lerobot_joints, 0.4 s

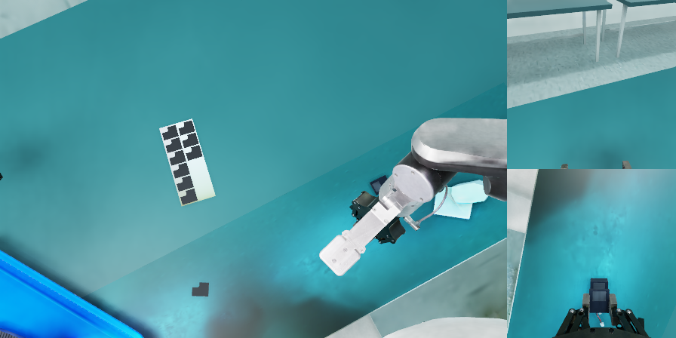R joints 56 71 -82 -126 1 34 64, 248 -196 48, -6 19 -98, 95 30 0, 23. L joints -16 30 -5 -95 -14 55 -29, 569 326 156, 79 -24 -57, -27 -96 2, 69. Camera 178 42 976, 25 -12 -96, -43 -90 0
{"right_j1.pos": 56.3, "right_j2.pos": 71.2, "right_j3.pos": -82.1, "right_j4.pos": -125.8, "right_j5.pos": 0.6, "right_j6.pos": 34.2, "right_j7.pos": 63.9, "right_grip.pos": 34, "left_j1.pos": -16.3, "left_j2.pos": 30.0, "left_j3.pos": -4.9, "left_j4.pos": -94.7, "left_j5.pos": -14.0, "left_j6.pos": 55.0, "left_j7.pos": -28.9, "left_grip.pos": 100}

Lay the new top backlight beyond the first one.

{"right_j1.pos": 57.1, "right_j2.pos": 71.6, "right_j3.pos": -80.1, "right_j4.pos": -119.1, "right_j5.pos": 3.9, "right_j6.pos": 32.4, "right_j7.pos": 63.7, "right_grip.pos": 19, "left_j1.pos": -16.3, "left_j2.pos": 30.0, "left_j3.pos": -4.9, "left_j4.pos": -94.7, "left_j5.pos": -14.0, "left_j6.pos": 55.0, "left_j7.pos": -28.9, "left_grip.pos": 100}
